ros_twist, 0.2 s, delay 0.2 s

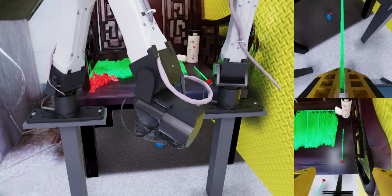R 274 -278 657, 50 -1 -87, -3 -100 -1, 94. L -89 -20 319, 58 -26 -77, -48 -87 -7, 4. Camera -581 75 638, 92 -10 -39, -11 -99 0

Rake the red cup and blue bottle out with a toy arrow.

right_twist: {linear: {x: 0.000, y: 0.000, z: 0.000}, angular: {x: 0.00, y: 0.00, z: 0.00}}
right_gripper: {position: 0.094}
left_twist: {linear: {x: 0.048, y: 0.020, z: -0.110}, angular: {x: 0.07, y: -0.02, z: -0.01}}
left_gripper: {position: 0.000}
